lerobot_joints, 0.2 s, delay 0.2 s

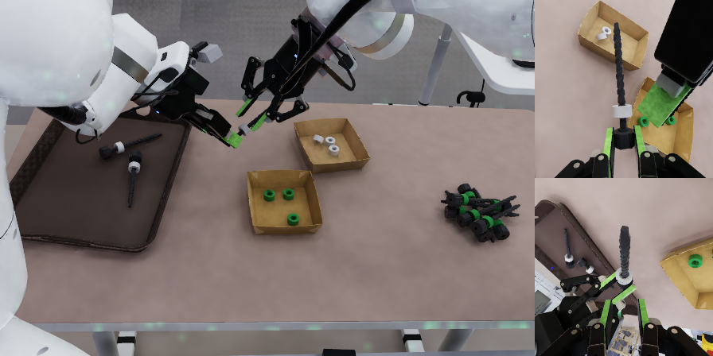R joints 43 25 -4 -89 42 125 52, 515 133 148, -14 57 -81, -59 -70 -40, 34. L joints -27 5 18 -129 -63 123 86, 515 169 97, 0 -74 -67, -78 -42 47, 26. Camera -256 197 709, 73 -10 -67, -7 -99 8
{"right_j1.pos": 43.0, "right_j2.pos": 25.2, "right_j3.pos": -4.5, "right_j4.pos": -89.3, "right_j5.pos": 41.7, "right_j6.pos": 124.6, "right_j7.pos": 52.2, "right_grip.pos": 39, "left_j1.pos": -27.4, "left_j2.pos": 4.7, "left_j3.pos": 17.9, "left_j4.pos": -129.1, "left_j5.pos": -62.9, "left_j6.pos": 123.4, "left_j7.pos": 85.5, "left_grip.pos": 29}

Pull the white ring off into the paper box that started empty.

{"right_j1.pos": 39.8, "right_j2.pos": 31.2, "right_j3.pos": -2.9, "right_j4.pos": -86.1, "right_j5.pos": 46.6, "right_j6.pos": 125.7, "right_j7.pos": 47.5, "right_grip.pos": 38, "left_j1.pos": -27.4, "left_j2.pos": 4.7, "left_j3.pos": 17.9, "left_j4.pos": -129.1, "left_j5.pos": -62.9, "left_j6.pos": 123.4, "left_j7.pos": 85.5, "left_grip.pos": 0}
